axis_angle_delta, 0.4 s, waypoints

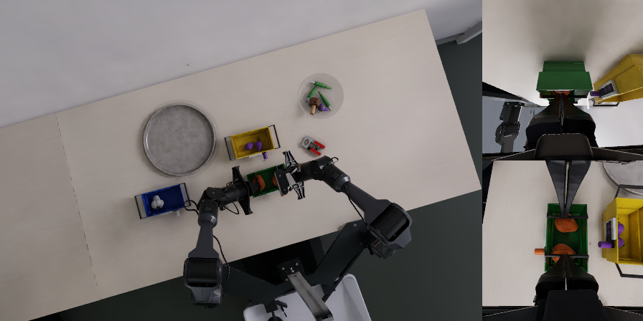R 293 -46 76, -2 44 -90, 100 3 0, 0. L 289 53 73, -1 -70 -72, 100 0 -2, 0. Camera 339 94 1481, 4 -1 -100, -28 -96 0

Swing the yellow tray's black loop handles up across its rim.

right position: 1.9 -2.0 4.4; rotation: 0.36 -0.26 -0.89 3.0
left position: 3.0 3.7 5.4; rotation: -0.06 -0.80 0.60 3.9
